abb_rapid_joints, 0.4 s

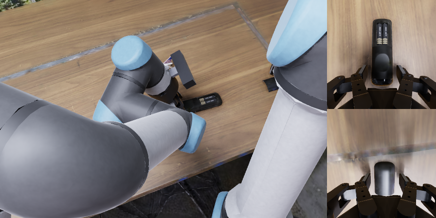R joints -223 -72 122 -141 -90 52, 444 -485 24, 1 0 -100, -99 10 -1, 52. L joints -229 -56 107 -158 -108 44, 472 -197 24, -5 -42 -91, -100 10 1, 53. Camera 2 58 879, 48 -21 -85, -40 -92 0
T_ROB_R: MoveAbsJ [-223.3,-71.9,122.3,-140.8,-89.9,52.3], vmax, fine, tool0;
T_ROB_R: g_MoveTo 52.4;
T_ROB_L: MoveAbsJ [-228.5,-56.5,107.2,-158.1,-107.9,44.3], vmax, fine, tool0;
T_ROB_L: g_MoveTo 53.0;

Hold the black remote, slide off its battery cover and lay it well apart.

T_ROB_R: MoveAbsJ [-223.4,-78.9,118.8,-130.1,-89.9,52.2], vmax, fine, tool0;
T_ROB_R: g_MoveTo 85.0;
T_ROB_L: MoveAbsJ [-226.5,-63.9,107.8,-150.6,-108.4,46.2], vmax, fine, tool0;
T_ROB_L: g_MoveTo 85.0;
